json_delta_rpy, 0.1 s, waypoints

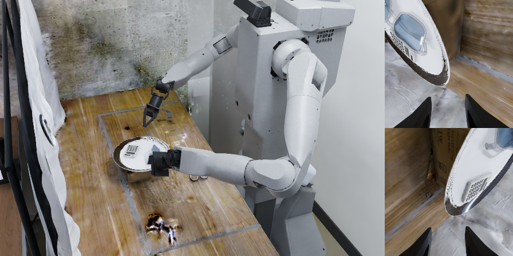R 494 -306 150, 59 47 -65, 17 72 67, 35. L 561 19 148, 34 -67 -66, 16 73 -66, 35. Camera 899 1429 1337, -29 -77 -56, -94 35 0

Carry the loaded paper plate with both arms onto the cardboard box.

{"right": {"position": {"x": -1.6, "y": 1.5, "z": -0.9}, "rotation": {"roll": 0.1, "pitch": 0.5, "yaw": 0.0}, "grip": 0.40}, "left": {"position": {"x": 0.1, "y": -1.7, "z": 2.7}, "rotation": {"roll": 0.4, "pitch": 0.2, "yaw": 0.0}, "grip": 0.40}}
